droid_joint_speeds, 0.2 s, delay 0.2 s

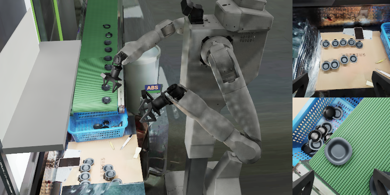R joints -43 -65 65 104 -57 -51 3, 576 -284 307, 40 20 -90, 65 -75 12, 84. L joints -24 34 -1 -151 70 54 -59, 383 241 474, 79 1 -61, 1 -100 -1, 89. Torso joints -106. Base. Head -6 61. Camera 434 1464 1418, -5 -82 -56, -100 6 0

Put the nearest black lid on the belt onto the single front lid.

[-0.08, 0.11, 0.04, -0.13, 0.08, 0.11, 0.00, 0.07, 0.00, 0.00, 0.00, 0.00, 0.00, 0.00, 0.00, 0.01, 0.000, 0.000, 0.000, 0.00, 0.00, 0.00]
